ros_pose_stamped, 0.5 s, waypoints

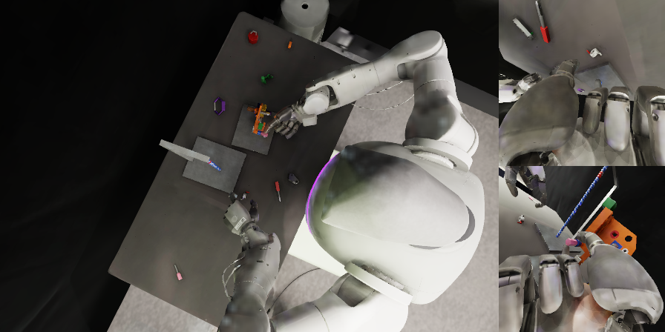R 385 -109 119, 32 93 17, 4 -19 98, 28, tips -52 -68 199, -49 -103 198, -29 -70 100, -9 -76 95, 8 -85 85. L 351 147 82, 4 -33 -94, 99 14 -1, 51, tips -51 67 197, -50 129 197, -23 78 97, -4 79 90, 17 85 83. Camera 347 107 1089, 4 -9 -100, -90 -44 0
right_pose: {position: {x: 0.3852, y: -0.1093, z: 0.1185}, orientation: {x: 0.135, y: 0.629, z: 0.761, w: 0.088}}
right_gripper: {position: 0.0276}
right_thumb: {thumb_x: -0.0525, thumb_y: -0.0683, thumb_z: 0.1994}
right_index: {index_x: -0.0491, index_y: -0.1025, index_z: 0.1984}
right_middle: {middle_x: -0.0292, middle_y: -0.0703, middle_z: 0.1001}
right_ring: {ring_x: -0.0091, ring_y: -0.0756, ring_z: 0.0952}
right_little: {little_x: 0.0085, little_y: -0.0850, little_z: 0.0848}
left_pose: {position: {x: 0.3506, y: 0.1470, z: 0.0822}, orientation: {x: 0.646, y: 0.745, z: -0.112, w: 0.124}}
left_gripper: {position: 0.0508}
left_thumb: {thumb_x: -0.0513, thumb_y: 0.0674, thumb_z: 0.1969}
left_index: {index_x: -0.0497, index_y: 0.1286, index_z: 0.1970}
left_middle: {middle_x: -0.0234, middle_y: 0.0777, middle_z: 0.0972}
left_ring: {ring_x: -0.0037, ring_y: 0.0787, ring_z: 0.0905}
left_little: {little_x: 0.0165, little_y: 0.0853, little_z: 0.0832}

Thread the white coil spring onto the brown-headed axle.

right_pose: {position: {x: 0.3854, y: -0.1091, z: 0.1184}, orientation: {x: 0.135, y: 0.628, z: 0.761, w: 0.088}}
right_gripper: {position: 0.0294}
right_thumb: {thumb_x: -0.0521, thumb_y: -0.0691, thumb_z: 0.1991}
right_index: {index_x: -0.0488, index_y: -0.1018, index_z: 0.1981}
left_pose: {position: {x: 0.3512, y: 0.1423, z: 0.0698}, orientation: {x: 0.646, y: 0.744, z: -0.112, w: 0.125}}
left_gripper: {position: 0.0501}
left_middle: {middle_x: -0.0235, middle_y: 0.0777, middle_z: 0.0971}
